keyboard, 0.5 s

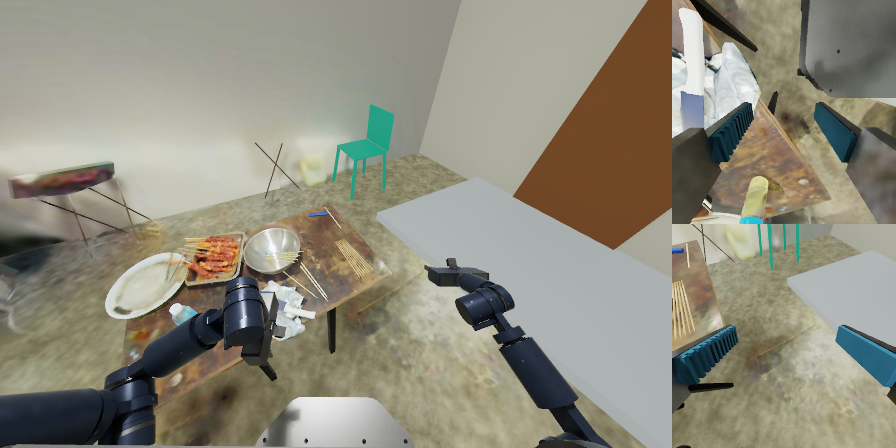R 402 690 493, -1 65 76, 100 1 1, 92. L -191 703 229, 0 100 0, 0 0 -100, 58. Base. Head 0 43. Camera 826, 0 68 73, 100 0 0

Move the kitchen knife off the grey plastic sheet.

L> x2 B 24 6 -2.5
